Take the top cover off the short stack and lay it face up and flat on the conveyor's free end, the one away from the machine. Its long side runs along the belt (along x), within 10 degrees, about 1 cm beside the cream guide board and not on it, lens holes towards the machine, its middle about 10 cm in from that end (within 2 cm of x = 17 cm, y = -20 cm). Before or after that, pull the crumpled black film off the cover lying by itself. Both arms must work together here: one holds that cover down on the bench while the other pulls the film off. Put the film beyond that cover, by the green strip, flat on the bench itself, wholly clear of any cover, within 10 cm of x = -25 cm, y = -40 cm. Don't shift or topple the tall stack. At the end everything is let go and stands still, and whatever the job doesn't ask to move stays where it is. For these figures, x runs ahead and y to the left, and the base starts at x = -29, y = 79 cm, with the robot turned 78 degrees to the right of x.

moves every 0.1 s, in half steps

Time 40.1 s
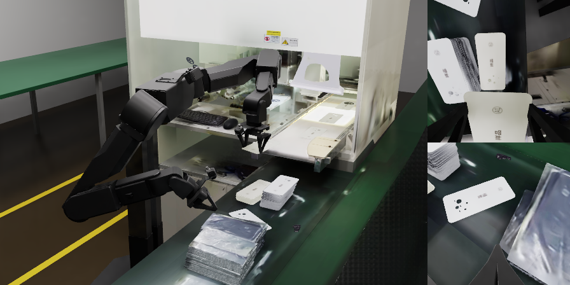C520 R501693621574567507508501400000e391684608 L538667691499600498422500562071e554591762

L623498576502480493500
L618502580501480497500
L616504578501478497500
L618502580501478496500
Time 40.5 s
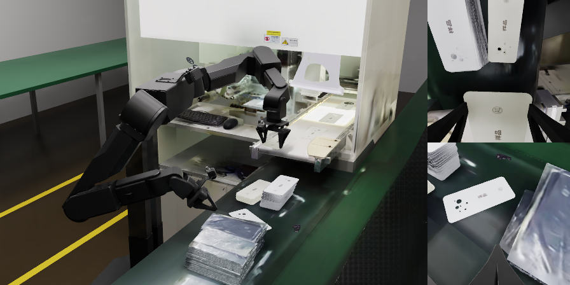C520 R501693621574567507508501400000e391684608 L558667704499600499418499557071e548590773

L605506579501482496500
L594512577501484497500
L569514564499488498500
L551518555501488497500
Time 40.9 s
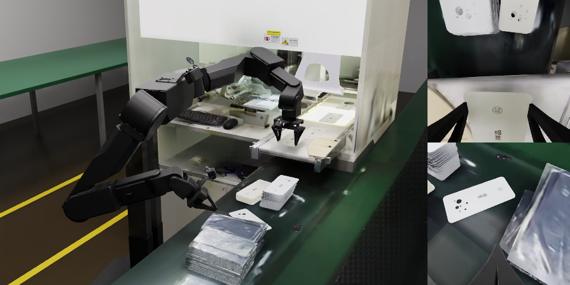C520 R501693621574567507508501400000e391684608 L572670716499600500415499553071e546592777

L530514541499492498500
L522508529499494498500e492520520
L513504521499494498500
L509502516499494498500
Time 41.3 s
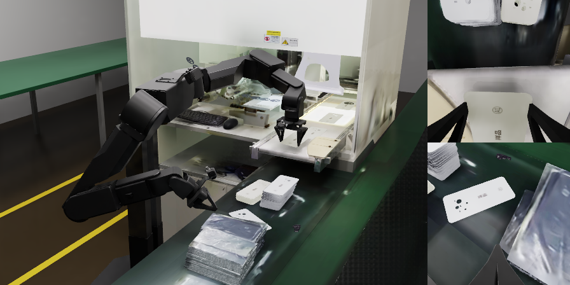C520 R501693621574567507508501400000e391684608 L575671719499600500415499552071e545595779

L507500515
L508498512
L506498513
L508500512
L506500511
L504500507
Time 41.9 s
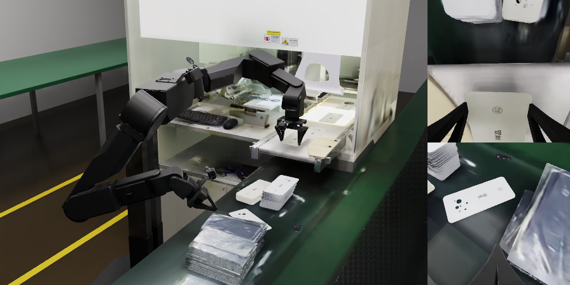C520 R501693621574567507508501400000e391684608 L575671720500600500414500551071e545595780

L501502504
hold
hold
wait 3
L496504501
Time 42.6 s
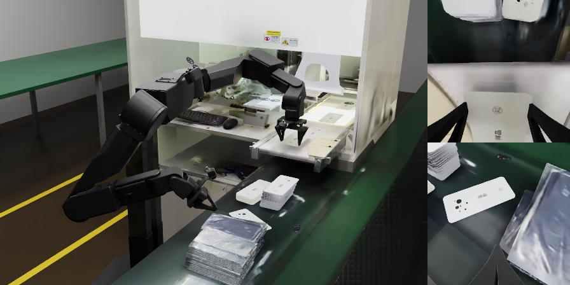C520 R501693621574567507508501400000e391684608 L576671720500600500414500551071e544595780

L493508504
L490508503
L490508501
L489510499
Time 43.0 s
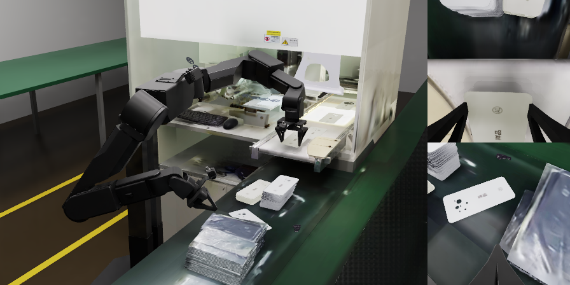C520 R501693621574567507508501400000e391684608 L576673722501600501413500549071e544596781

L487508498
L486508496
L490510495
L490512495
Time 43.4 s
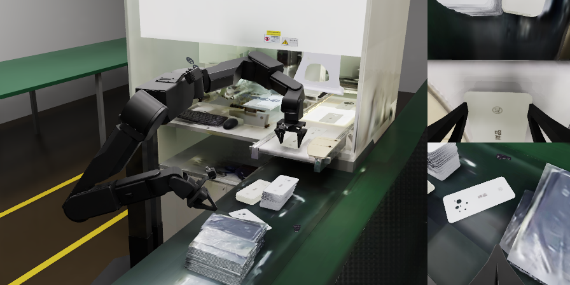C520 R501693621574567507508501400000e391684608 L575675723501600501413500549071e544597781

L490512495
L492510494
L491512492
L492512494
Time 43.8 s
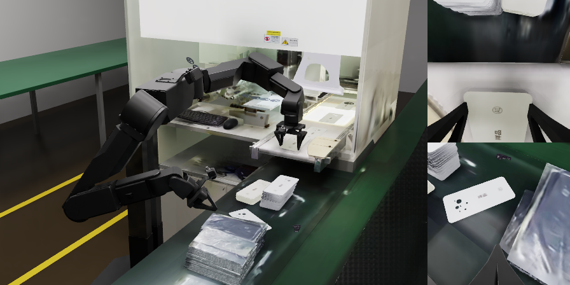C520 R501693621574567507508501400000e391684608 L575677723501600501413500549071e544598781

L492512494
L500500500500500500500
L500500500
hold
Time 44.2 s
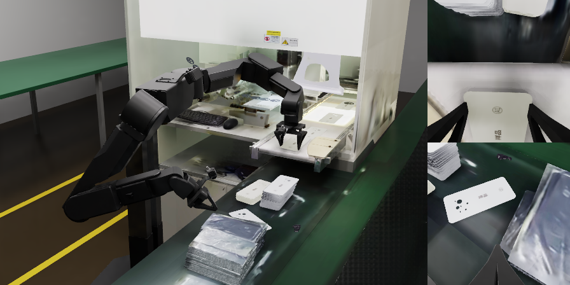C520 R502693621574567507509501400000e391684608 L576677722501600500413501549071e544599782

L495500497
L494500495498502501516
L494500495498502501516
L496500499500502500510
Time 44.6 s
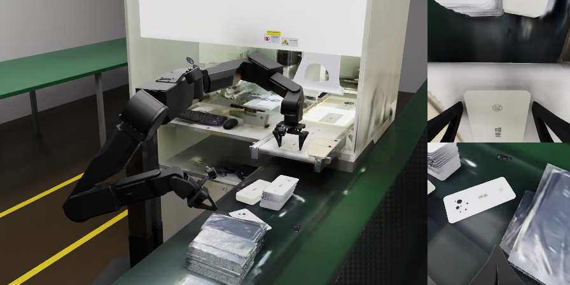C520 R502693621574567507509501400000e391684608 L576677722501600500413501549085e544598782

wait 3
L500490500
L500480500
L494458495
L492438488
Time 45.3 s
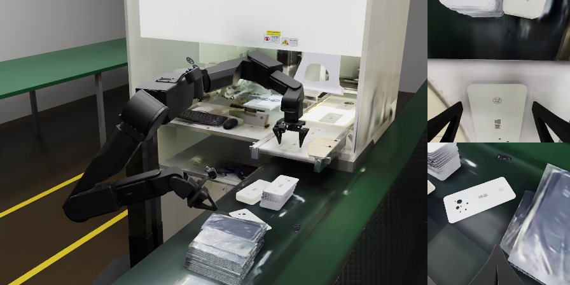C520 R502693621574567507509501400000e391684608 L575672722501600500412501548086e543596782

L479432479
L468434472
L468446472
L473456475
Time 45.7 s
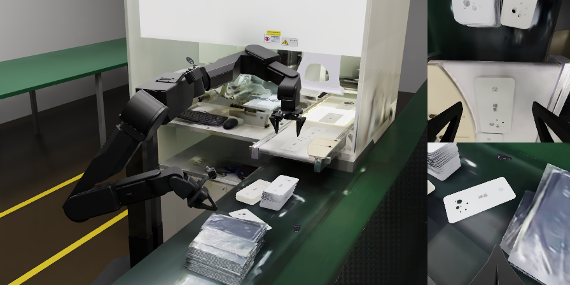C520 R502693621574567507509501400000e391684608 L571660719502600499412502547086e541590782

L479472479
L484480484
L488488487
L493492490
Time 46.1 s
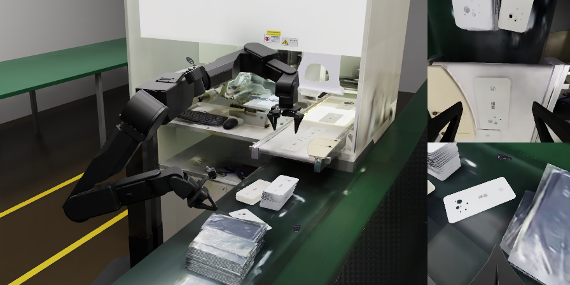C520 R502693621574567507509501400000e391684608 L569657718502600499412502548086e540588783

L494494489
L494496489
L494496489
L494496489
L497496490
L498496492
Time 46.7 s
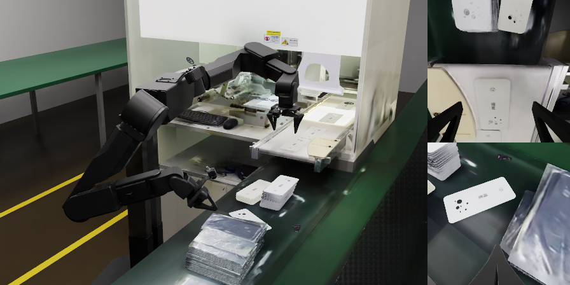C520 R502693621574567507509501400000e391684608 L569657717502600499413502548086e540587782

L498498494
hold
hold
hold
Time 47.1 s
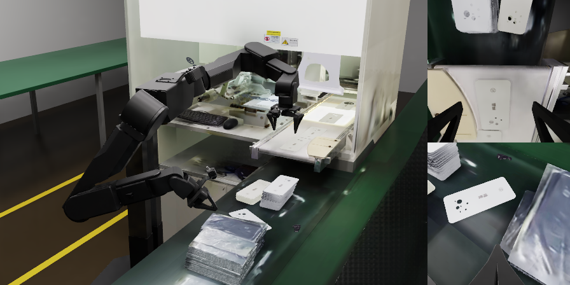C520 R502693621574567507509501400000e391684608 L569657716502600499413502549086e541587782

hold
hold
hold
hold
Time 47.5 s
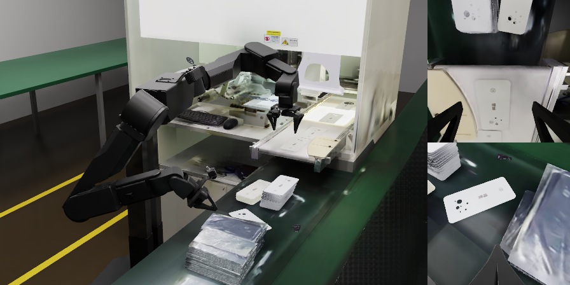C520 R502693621574567507509501400000e391684608 L569657716502600499413502549086e541587782

hold
hold
hold
hold
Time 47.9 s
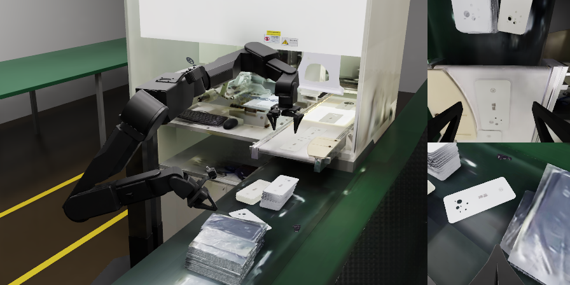C520 R502693621574567507509501400000e391684608 L569657716502600499413502549086e541587782

done
